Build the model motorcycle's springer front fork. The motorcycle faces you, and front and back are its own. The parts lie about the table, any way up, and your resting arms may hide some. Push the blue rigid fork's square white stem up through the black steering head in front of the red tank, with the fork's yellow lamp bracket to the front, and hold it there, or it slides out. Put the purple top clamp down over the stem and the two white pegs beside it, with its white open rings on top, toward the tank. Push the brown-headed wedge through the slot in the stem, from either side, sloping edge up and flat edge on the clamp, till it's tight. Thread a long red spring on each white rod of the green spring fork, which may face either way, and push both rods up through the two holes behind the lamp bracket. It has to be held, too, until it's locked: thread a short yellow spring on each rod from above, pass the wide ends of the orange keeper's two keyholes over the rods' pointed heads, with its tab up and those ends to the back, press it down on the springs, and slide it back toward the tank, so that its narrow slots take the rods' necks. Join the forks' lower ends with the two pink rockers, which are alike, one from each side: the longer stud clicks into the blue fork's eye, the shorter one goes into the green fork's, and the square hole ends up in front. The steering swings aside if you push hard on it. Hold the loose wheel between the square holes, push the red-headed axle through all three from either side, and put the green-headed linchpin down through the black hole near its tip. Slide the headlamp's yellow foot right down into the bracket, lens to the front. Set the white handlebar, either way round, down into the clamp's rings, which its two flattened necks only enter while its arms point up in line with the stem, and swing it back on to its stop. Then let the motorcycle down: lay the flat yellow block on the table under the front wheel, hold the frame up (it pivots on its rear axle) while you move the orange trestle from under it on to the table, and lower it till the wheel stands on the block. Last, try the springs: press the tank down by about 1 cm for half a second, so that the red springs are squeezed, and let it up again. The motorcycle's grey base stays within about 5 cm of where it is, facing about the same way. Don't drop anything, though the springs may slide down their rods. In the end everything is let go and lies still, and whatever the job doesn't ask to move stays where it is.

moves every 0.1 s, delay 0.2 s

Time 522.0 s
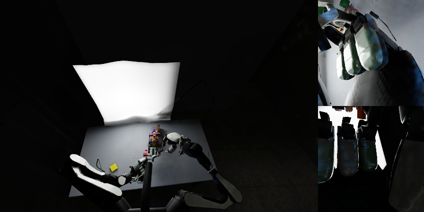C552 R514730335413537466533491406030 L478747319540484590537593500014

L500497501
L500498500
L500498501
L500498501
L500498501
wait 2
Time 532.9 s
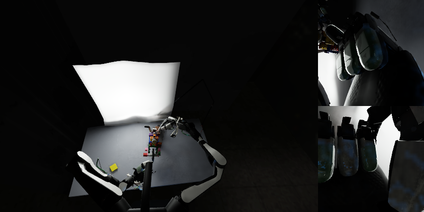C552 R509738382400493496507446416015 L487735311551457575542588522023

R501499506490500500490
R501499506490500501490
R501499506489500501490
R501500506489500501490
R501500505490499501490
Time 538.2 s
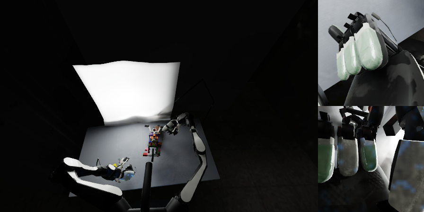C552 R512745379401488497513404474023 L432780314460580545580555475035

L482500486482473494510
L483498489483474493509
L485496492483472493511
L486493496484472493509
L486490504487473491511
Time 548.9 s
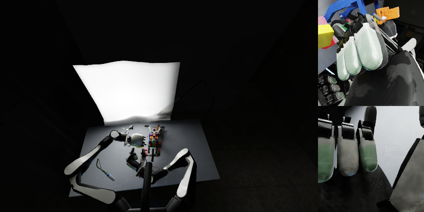C552 R461754341517542589598485489065 L462750354508599509599493486049

R502501508
R501502507
R501502508
R501502508
R501501505501500500460
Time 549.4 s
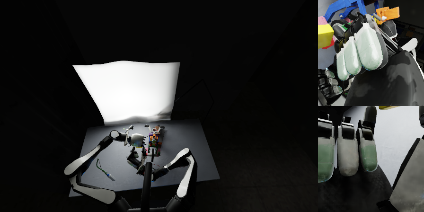C552 R462756345517542589598485489065 L462750354508599509599493486049

R501500503501500500460
R500500501501500500460
R500500500500500500460
R500500500500500500460
R500499500500500500460
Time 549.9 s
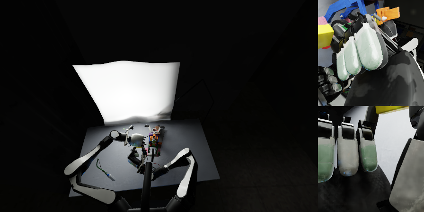C552 R462756347517541590598485488048 L462750354508599510599493486049

hold
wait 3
L500499500500500500517
L501499500500500500517
L500500500500500500513
L500500501501500500508
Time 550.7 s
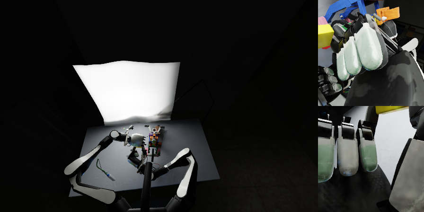C552 R462756347517541590598485488048 L462750354508599509599493486051

L498494500501500500506
L496488499500500500505
L496481499500500500505
L496479500501500500505
L498487500502500500505
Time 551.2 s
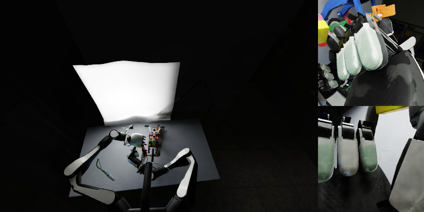C552 R462756347517541590598485488048 L462747354509599508599493485056

L498496500
L498500500
hold
hold
hold
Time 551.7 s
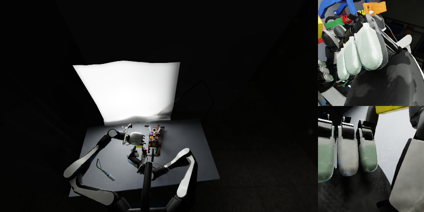C552 R462756347517541590598485488048 L462743353509599510599493485057

R501509491497498500490 L497499496498498497500
R503519482494497499490 L495498492496496493500
R498518465490492500490 L489495489491488487496
R493512453487489503490 L484492488486481484500
R483490446486487509490 L483492492481476484495
R477474444485487512490 L485494495479475485500
R479473447481491515490 L491495499478475486492
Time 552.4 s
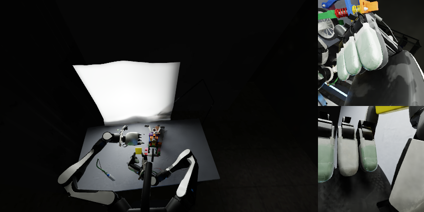C552 R461761333506554584599487501048 L459740349526596498596474505057

R483480451477495515490 L496496500476476486493
R494502465477502510490 L500497503476478485491
R502520478478507505490 L503499504475479485494
R511534491481512501490 L507501504474481485492
R516540500484514498490 L510503504473483485494
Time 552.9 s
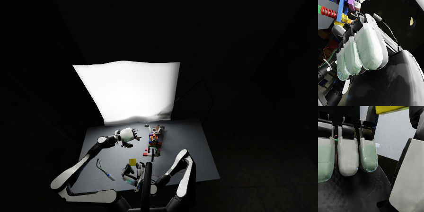C552 R454756312486579560599512508048 L457737349555580477575464555048

R524545508488517496490 L510506506472483484500
R529547514491519495490 L510509507473483485500
R537548521495520494490 L509512508472484485500
R542545526499520493490 L509514509472484484500
R544538529503518492490 L510518510472484483500
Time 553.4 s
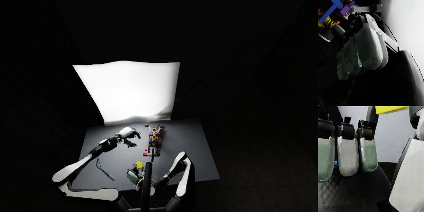C552 R464776314502591541597508477048 L461739351582547468544482588042

R544532531505515492490 L510520511472484483500
R537524530506510494490 L510524512473484483500
R532519529506507495490 L511526513475484483500
R522512522504504496490 L511526512479484485500
R515507516502503497490 L511526511482486487500
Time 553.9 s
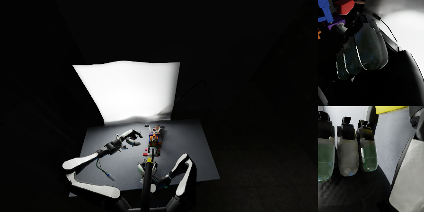C552 R483791327520589542589501454048 L465747357598507482517517597042

R507503508 L514522509485488488500
R502501503 L516519508489490491500
L518509505493494494500
L518502502496498496500
L511499500
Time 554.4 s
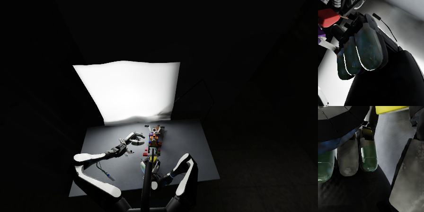C552 R488794332524587543587500451048 L470757362599487505501540592042

L505499500
hold
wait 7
R500501499499498500490
R500503498499497500490
R500503498499497501490
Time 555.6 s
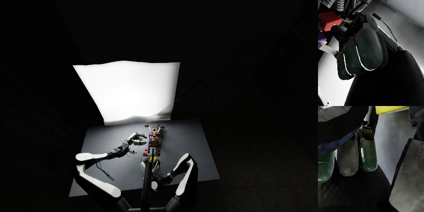C552 R488794332525587543587499452048 L474758362599484506501542591042

R499503497498497501490
R499504499
R500505500
R499507499
R498508498499499500490
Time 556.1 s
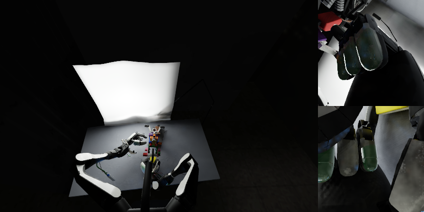C552 R487796332522588543589500455048 L474758362599484506501542591042

R498506497
R499505496
R499505496
R499505496
R499505496
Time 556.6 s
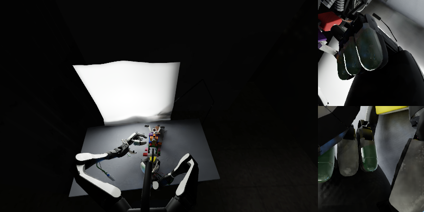C552 R487796332521587544590501456048 L474758362599484506501542591042

R499504497
R499504497
R500504497
R500500500500500500490
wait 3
L507499500
L513498500
L516496500
L516497499
L510498499
L509498499
L508499499
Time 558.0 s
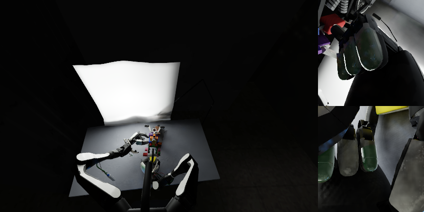C552 R487796332521587544590501456048 L479757363599485506500541591042

L509498499
L509498499500499500495
L509498500500499500495
L508497500
L505498500500500499462
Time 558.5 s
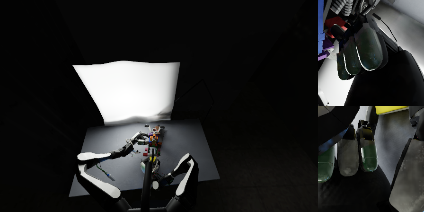C552 R487796332521587544590501456048 L482757363599486507500541591040

L503499499500500499463
L501500499500500499478
L501500499500500500485
L501500500500500500485
L501500500500500500485
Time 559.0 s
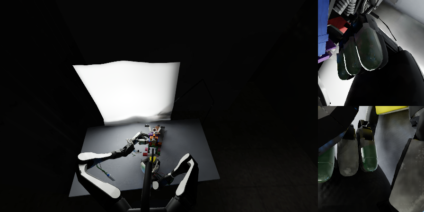C552 R487796332521587544590501456048 L484756363599485507500542591018

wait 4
L498495503499500500490
L496490507498499500490
L497488508497498500490
L498488509496498499490
L498489508497498498490
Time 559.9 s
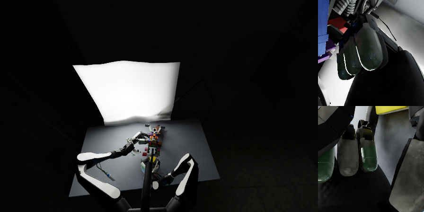C552 R487796332521587544590501456048 L484756363599488506500543590018

L498490508498498498490
L498490508498498498490
L498491507498498498490
L498491507499497498490
L498491507499497498490
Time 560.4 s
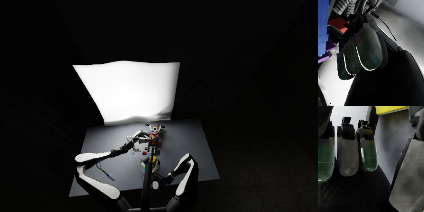C552 R487796332521587544590501456048 L484754364599489507499548588018

L498492507499497498490
L497493506500498498490
L497494506500498498490
L498494505500498498490
L498494505500498498490
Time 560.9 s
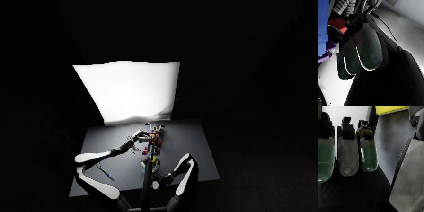C552 R487796332521587544590501456048 L484753365599490507499549587018

L498494504
L498495504
L498496504
L498496503
L498497502
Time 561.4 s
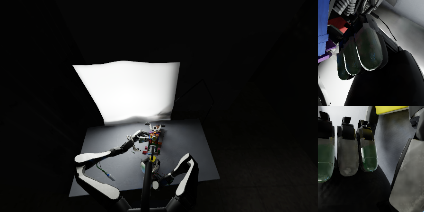C552 R487796332521587544590501456048 L484752365599489508499550587018

L498498502
L499498502
L499499501
hold
hold
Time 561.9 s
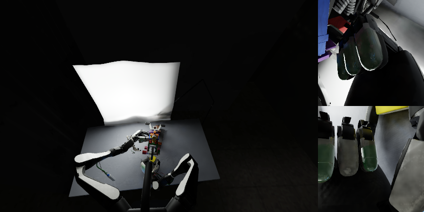C552 R487796332521587544590501456048 L484752366599488508499550587018

hold
hold
R500499501500500500518
R500497502501500500518
R501498502501500500515
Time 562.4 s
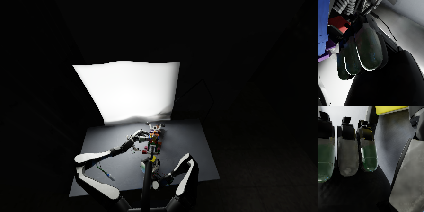C552 R487796332521587544590501456048 L484752366599488508499550587018

R501496503502500500510
R499486499502501500507
R496476495502501500506
R497464485499498500496
R500455478497495500500
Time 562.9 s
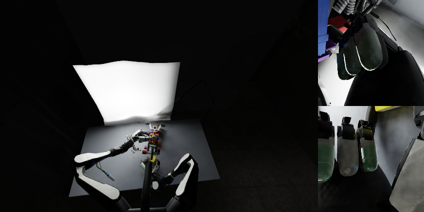C552 R487796330522588542590498456056 L484752366599488508499550587018

R516452475491493498493
R530452477486492495494
R542449490488498495490
R546446502493504496492
R547450511496511499490
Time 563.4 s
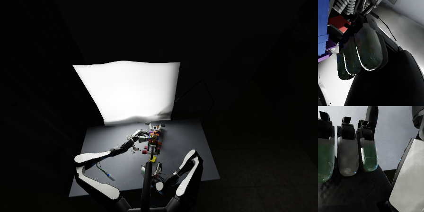C552 R493781315524594523593485467052 L484752366599488508499549587018

R547455516498517501493
R542464519500522503493
R535471520501524506495
R529478522501524508500
R526483524501525509500
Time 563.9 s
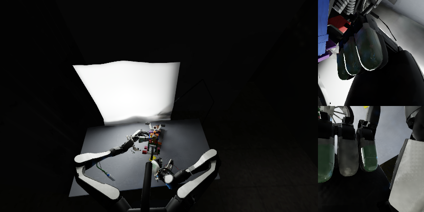C552 R512765315525597500584479449040 L484752366599488508499549587018

R521487524501524509500
R517489523502521509500
R513491522503519509500
R512493522502519509500
R511495523502518509500
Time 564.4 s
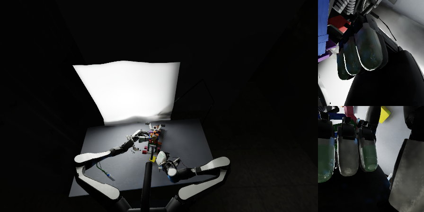C552 R521761321505599487561487422039 L484752366599488508499549587018

R511495524503518510500
R510496526503518510500
R510497528503518511500
R509499534503521514500
R509502539503523515500
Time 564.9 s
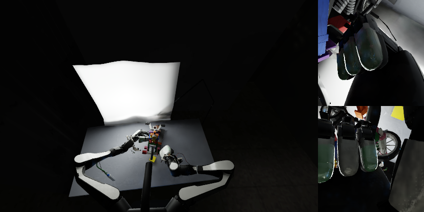C552 R522762328478597486536494407039 L484752366599488508499549587018

R508505547505524517500
R505507552506524520500
R503513555506521520500
R502519558507519520500
R498528551506514519500
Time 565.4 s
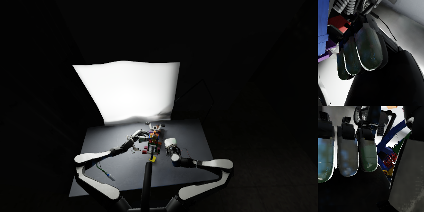C552 R521765347439579505494502400038 L484752366599488508499549587018

R495536542505509516500
R491540526502503511500
R487541515501499508500
R488529508501498503500
R491519505
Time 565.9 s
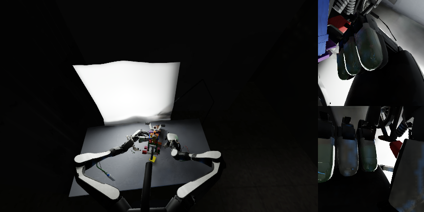C552 R516779367417551524473501404038 L484752366599488508499549587018

R495506505503499498500
R499499505503500499500
R502496505503500498500
R504496506504500498500
R503495506504500498500
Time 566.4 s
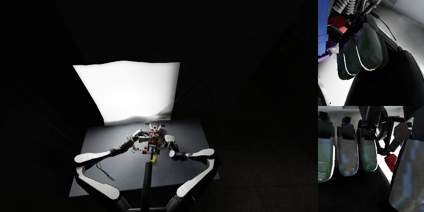C552 R511786366415549521475498403038 L484752366599488508499549587018

R504496506503500497500
R502496504
R501497503
R501498502
hold
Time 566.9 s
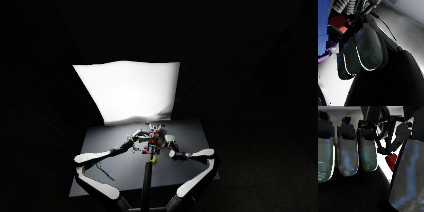C552 R512786367416550522475500403038 L484752366599488508499549587018

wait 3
R493505501
R487510501
R487509500
R486507500
R487505502
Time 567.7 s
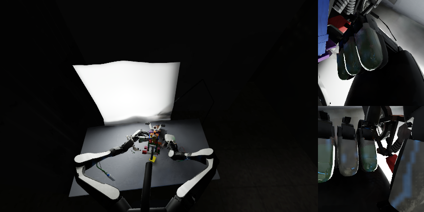C552 R511787369417550524474502404038 L484752366599488508499549587018

R488504502
R489503501
R491504501500499501495
R492504502500500501495
R492505501
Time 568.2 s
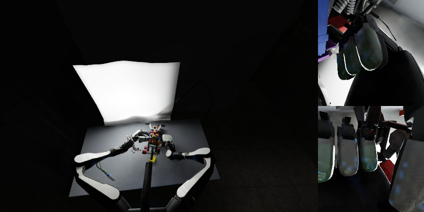C552 R506789369417550523475501403038 L484752366599488508499549587018

R491505500
R493504500
R496502500500499500467
R499501500500500500467
R500501500500500500482
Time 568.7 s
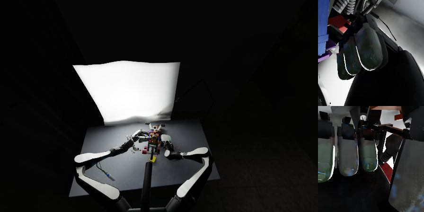C552 R504791370416550523475501403028 L484752366599488508499549587018

R499501499500500500489
R499501499500500500489
R499501499500500500489
hold
hold
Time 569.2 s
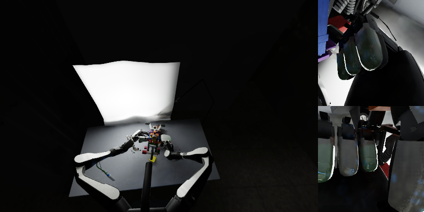C552 R503791370416550523474502403014 L484752366599488508499549587018

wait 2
R506499498
R513497496
R521497494
R526498494
R532499494
R535499493
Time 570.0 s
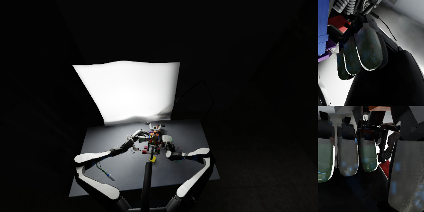C552 R507790368416549523475501403014 L484752366599488508499549587018

R538499492
R537500492
R527500495
R523500496
R519499496
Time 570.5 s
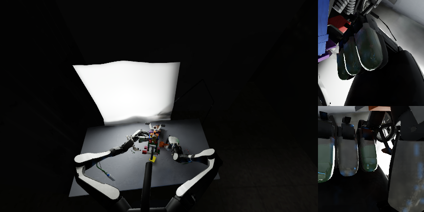C552 R521790365416549523474502403014 L484752366599488508499549587018

R519499496
R517499497
R513499498
R508502499
R505505499
